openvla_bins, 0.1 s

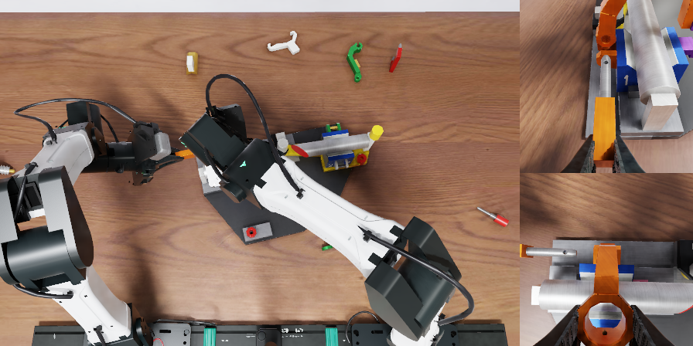R -53 -32 827, -12 -18 98, 98 -21 8, 30. L -169 -35 888, 84 -4 54, 22 94 -27, 12. Camera 908, 0 -32 -95

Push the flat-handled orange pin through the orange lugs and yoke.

128 128 128 128 128 128 0 128 128 128 128 128 128 0
